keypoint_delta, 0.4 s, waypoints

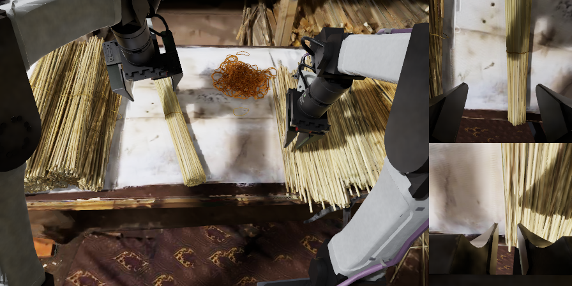R 206 512 412, -12 97 21, 99 14 -7, 24. L -111 436 483, 1 91 42, 96 -12 25, 87. Camera 571, 4 79 62, 100 -6 0

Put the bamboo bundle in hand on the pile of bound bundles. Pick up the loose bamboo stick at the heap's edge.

R509506506499501502509500503 L551553544496492514500499503
